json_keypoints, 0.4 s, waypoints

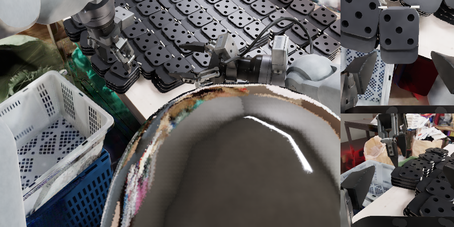R 602 54 131, 22 97 -11, 98 -22 0, 86. L 625 196 79, 15 -9 -98, -51 -86 1, 71. Camera -43 29 827, 58 3 -81, 6 -100 0
{"right": {"points": [576.0, -62.5, 143.8, 550.2, 65.5, 130.4, 654.1, 42.2, 130.7]}, "left": {"points": [606.8, 207.3, 197.5, 601.9, 156.9, 79.7, 647.7, 235.0, 79.2]}}

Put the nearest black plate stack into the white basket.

{"right": {"points": [582.7, -32.1, 144.7, 557.1, 95.8, 131.6, 660.5, 72.7, 131.7]}, "left": {"points": [614.7, 203.0, 150.6, 610.6, 153.3, 32.7, 656.0, 230.5, 32.5]}}
